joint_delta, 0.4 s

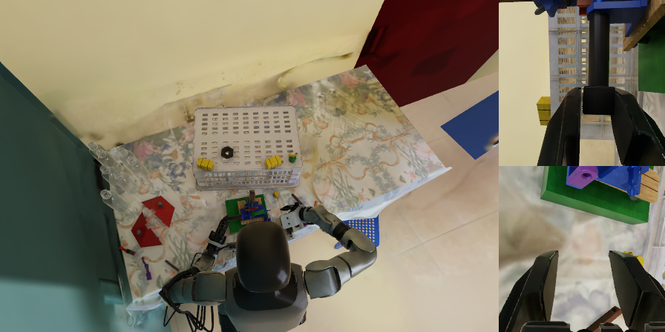R joints -41 -60 54 1 -2 -5 35, 263 -110 65, 26 55 -79, 89 19 42, 37. L joints -14 46 -61 11 45 17 54, 255 112 83, 90 -43 7, 9 1 -100, 20. Camera -43 47 1163, 43 -3 -90, -6 -100 0

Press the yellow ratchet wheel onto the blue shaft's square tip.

R435505556483336529521501 L500499498499501499498480
